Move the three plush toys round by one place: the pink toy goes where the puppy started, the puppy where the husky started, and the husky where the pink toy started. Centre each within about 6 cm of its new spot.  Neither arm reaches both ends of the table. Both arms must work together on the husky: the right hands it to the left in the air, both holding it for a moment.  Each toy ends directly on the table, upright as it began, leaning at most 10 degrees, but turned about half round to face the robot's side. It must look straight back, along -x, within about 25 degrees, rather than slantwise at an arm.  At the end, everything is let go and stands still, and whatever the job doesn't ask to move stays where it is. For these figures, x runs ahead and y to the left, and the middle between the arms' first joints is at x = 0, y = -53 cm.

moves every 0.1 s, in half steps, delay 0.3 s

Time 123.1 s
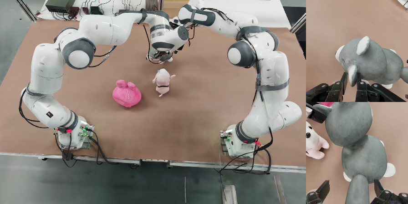C566 R537734460467590471467518593083e608636375 L510720438473589538575495565017e422627368

R521506509 L500494494
R521506509 L498494496
R519506509 L496494496
R514506507 L496494498
R519478511 L466492504498490502490
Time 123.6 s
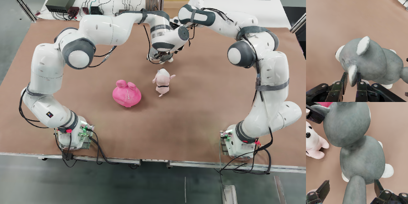C566 R537734460467590471468518593083e608636375 L511720437474589538576495565017e422627368

R525452516 L436492508498482504490
R531426522 L409490512496472504490
R527436520 L420488505496476502490
R527432508504502494471 L413486491496466500490
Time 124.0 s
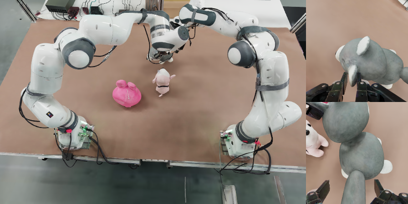C566 R539733462467590472468518593083e609636375 L509720439473589537575495566017e421626369

R528434494507500488471 L405488482494454500490
R520452459509498483472 L392488475494444502490
R514470427511496479486 L386486473494440502490
R508490401513496477500 L390486467494440500490
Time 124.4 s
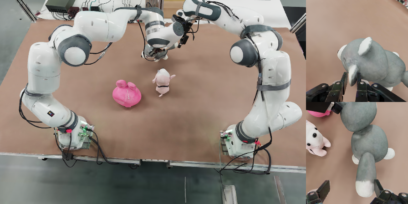C566 R542722465467590473468516594068e610633374 L498719442468589533566496575017e417623370

R503504390517498477500 L391486461494440500490
R505508385519498477500 L395486452494440500490
R511508385519498477500 L397486446494442498490
R513506389519498479500 L398486440494442498490
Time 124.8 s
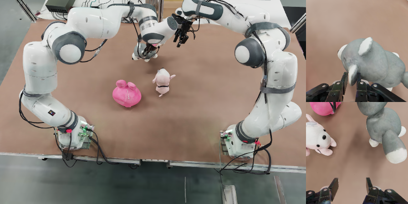C566 R540717456474593476466514593054e610624367 L482719441459589522544497590016e412620369

R513504393519500481500 L398484436494442498490
R514504395519498481500 L404494434494440498490
R512504395521498481500 L410502433494442498490
R508504395521498483500 L443528447496448498490
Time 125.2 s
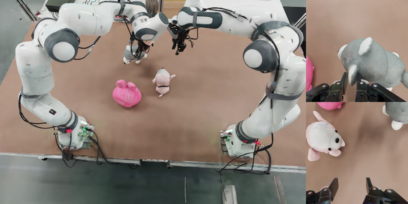C566 R538718440483597482465511593054e609613355 L468719436455589509518499598016e407615368

R504502396521498485500 L474552464496456498490
R504500396521496485500 L501570478496462496490
R507498421517498489500 L515560483496470496490e531524514
R505498424517498489500 L519550487494478496490e533522510
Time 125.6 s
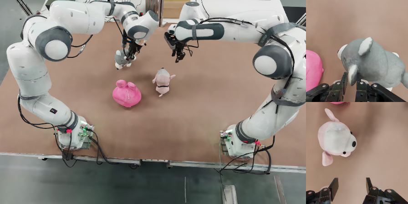C566 R537719425491599488464508593054e611606344 L456722431453588498495499600016e403612366

R505498424519498489500 L521536489496484496490
R504500428517498489500 L523520489496488498490
R503498448516498493500 L525508488498490496540
R504496472512498497500 L523502489498490496540
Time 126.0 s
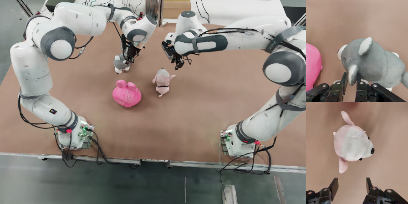C566 R536719414496600493463506593054e612603337 L455730430454589493486500599016e404614368

R510496493510500499500 L521500491498490496540
R510496503510500499500 L521500489496490496534
R508498505508500500500 L521500489496490496522
R508498505508500500500 L521500489496490496509
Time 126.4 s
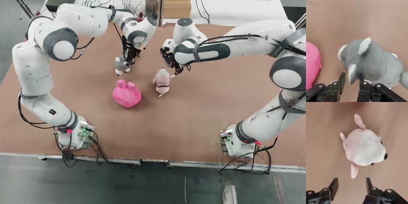C566 R535720405500600496462504593054e613601333 L455732430454589493486500599031e405614368

R508498505508500500500 L521500489496490496500
R508498505508500500500 L521500489496490496500
R508496505508500500500 L521500489496490496500
R508498505508500500500 L518500493498492498500
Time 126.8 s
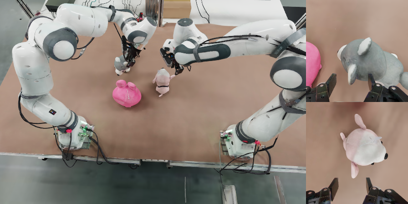C566 R536720405500600496462504593054e614601332 L455732430454589493486500599059e406614368

R508496502508500500500 L514500495
R508496502506502500500 L508502498
R508496502506502500500 L504502498
R506496502506500500500 L504500500
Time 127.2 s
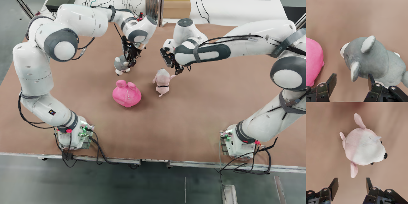C566 R536720406500600497462503592054e614601332 L457731429456589491482501598059e406615368

R506496502506500500500 L506496500
R506496502506500500500 L518470503498500500500e517502489
R506496502506500500500 L530444504498502500500e519500483
R506496502506500500500 L538420506
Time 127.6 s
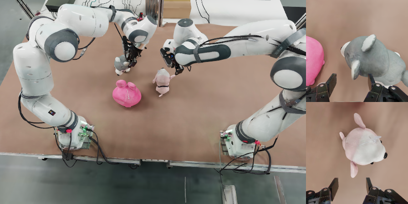C566 R536720406500600497462503593054e614600332 L458731429456589491482501598059e407615367

R506496502506500500500 L532432504498508500500
R506496500 L532428502500518494513
R504496498 L528426502501528488513
L520430501501528488512
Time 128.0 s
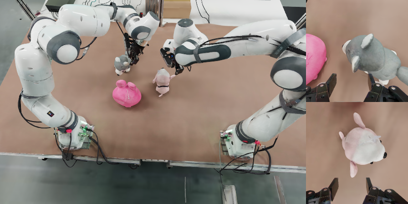C566 R536720406500600498462502593054e614600332 L464723430456590492481499598059e409614365

L510436471503534484500
L504448442505538480500
R496502500 L494468436505534484500
L479484415505534484500
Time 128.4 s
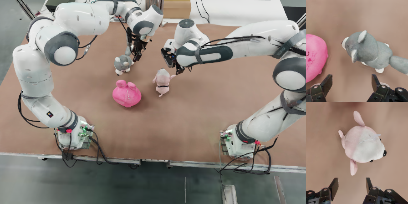C566 R537719406500600500462500593054e615600331 L469715431461592497490499600072e408612362

L468494406503536482500
L467500412503534482500
L462502406503534482500
L462500400503536480500
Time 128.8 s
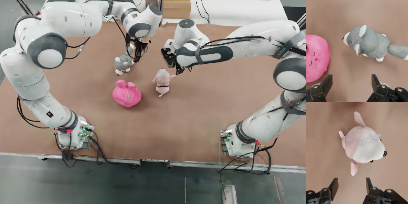C566 R537719406500600500462500593054e615600331 L472710424469595505506497600071e402606354

L464500410503534482500
L462500406503536482500
L464500400501538480500
L467500412501534484500
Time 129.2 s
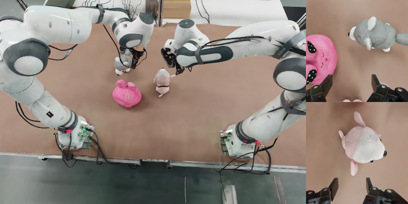C566 R537719406500600500462500593054e615600331 L471711410482598509522495597071e392599342

L465498412501534484500
L467498420503532484500
L469500426501530484500
L470500436503526488500
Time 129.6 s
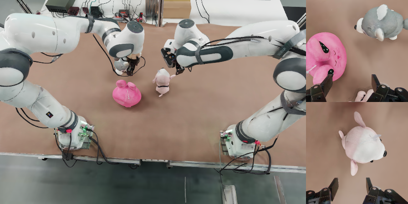C566 R537719406500600500462500593054e615600331 L470712398492599510536493593071e384596332

L471500446503522490500
L473498456504518492500
L476498461502516494500
L476498467502514494500
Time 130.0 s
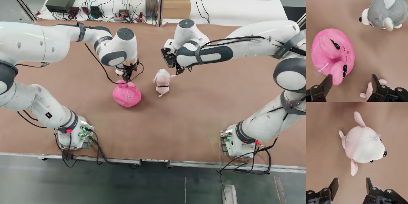C566 R537719406500600500462500593054e615600331 L469712389500599510546491588071e377595325

L478498471502514494500
L478500473502512494500
L476500473502512496500
L476498475502510496500
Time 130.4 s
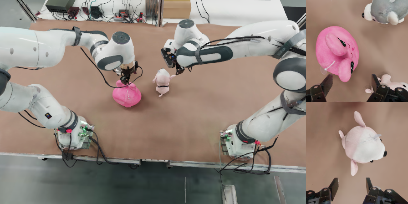C566 R537719406500600500462500593054e615600331 L468712385504599510550490586071e374595321

L479498481502510496500
L479496487504508496500
L479498491504508498500
L480498493504506498500
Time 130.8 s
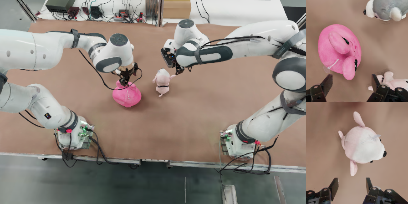C566 R537719406500600500462500593054e615600331 L468712382505599509551490585071e373595320

L480498493502506498500
L480498493502506498500
L482498493502506498500
L481498491504506500500
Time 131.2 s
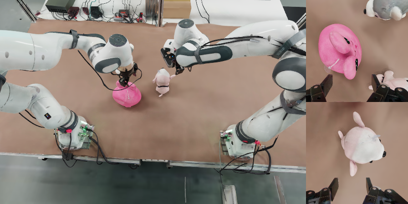C566 R536719406500600500462500593054e615600331 L468712382506599509552489585071e372595320

L481498491504506500500
L481498491504506500500
L482498493504506500500
L480498493504506500500
L482498493504506498500
L484498495504506498500
L486498495502506498500
L488498495
L490498495
L490498495
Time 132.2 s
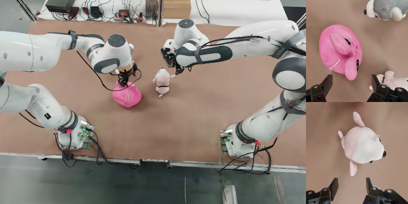C566 R536719406500600500462500593054e615600331 L467712382506599509552489584071e371595319

L490498495
L490498497
L492498498
L494498498
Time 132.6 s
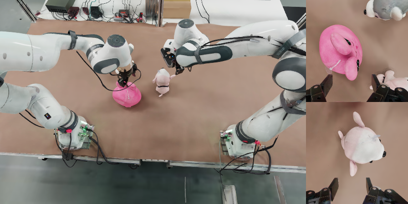C566 R536719406500600500462500593054e615600331 L467712381506599509554489584071e370595318

hold
hold
hold
hold
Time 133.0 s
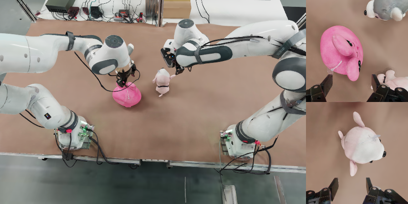C566 R537719406500600500462500593054e615600331 L465712381507599510554488583071e369595317

hold
R498530498 L502530504500498502500
R498560496500504500500 L500558504
R496586496 L498582506500494502500
R494594498 L502590508
R496590498 L507590512498494504500
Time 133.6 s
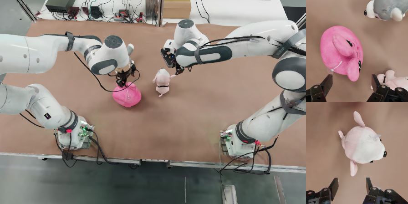C566 R537720406501600499462501593054e614600332 L465713381508599510554487583071e369595317

R496570500 L509574515500496504500
R498550500 L509560517500496506500
R498530500 L507542518502496506500
R500514500504502504500 L505528518504498506500
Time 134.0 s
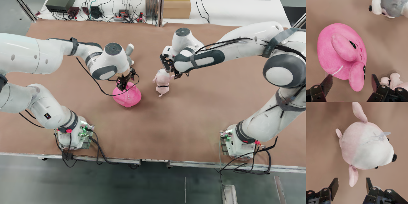C566 R536733405502600498463502593054e610603337 L464723380509599509553487584071e373595320

R500506500504502504460 L505518518504498506460
R502502500504502504460 L503514518504498506460
R502502498504502504460 L503512518504498506460
R502502498504502504461 L503512518504498506460
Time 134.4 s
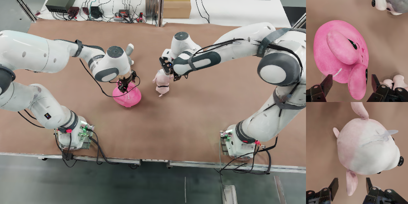C566 R536738405502600498463502593053e608605339 L465728380509599508553488584071e376595324

R502502498504502504475 L495518512502498508460
R502502498504502504482 L493520510503498510466
R502502498504502504483 L495520510503498510467
R504502498504502502484 L495520508503500510467
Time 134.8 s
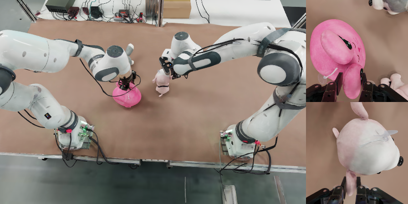C566 R536738406501600498464502593017e608605339 L466727381510599509552487584034e377595324

R504500498 L495520508502500508468
R504498496 L495520508500500508490
R504498496 L495520510500500508490
R504498496 L495520510500500508490
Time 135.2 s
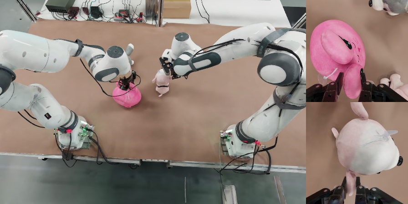C566 R536738406500600499464501593016e608605339 L466727381510599510552486584032e377595324

R504498496 L495520510500500508490
R504498496 L495520508500500508490
R504498496 L495520508500500508490
R510458497500508500490 L498486504500512508490
R514420497498518500490 L502454500500526508490
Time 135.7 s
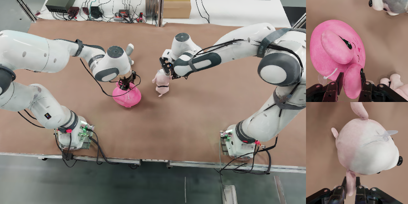C566 R536738406500600500465500593015e608605339 L466727381510599510552486584032e377595324

R542416497498528500490 L512444495500542508490
R570422496498536500490 L524436495502552504490
R592448494496540500490 L532442494502552500490
R606472491496544500490 L536452492502548498490
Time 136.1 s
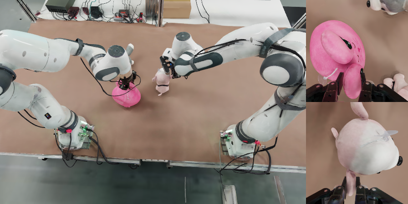C566 R537733406500600501471499596015e611603336 L466726381507599508560489579032e377595324

R587486489494536502490 L530462492500536498490
R583490489494536502490 L532470492500534498490
R580488491496538504490 L534474492498536500490
R564488494496536506490 L534478494498532500490
